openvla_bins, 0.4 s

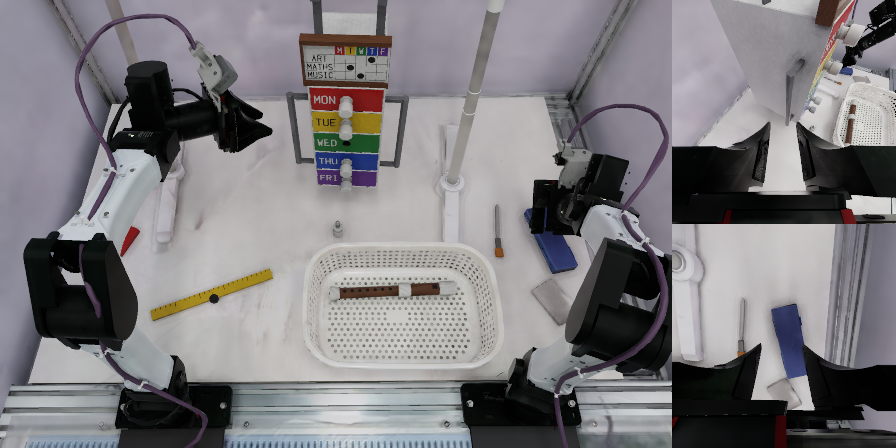R 430 -7 1006, 4 -15 99, 100 0 -4, 64. L -134 -183 882, 87 -30 39, 47 75 -46, 38. Camera 944, -2 -51 -86

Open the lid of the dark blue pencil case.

138 132 132 127 118 112 183 128 128 128 128 128 128 109
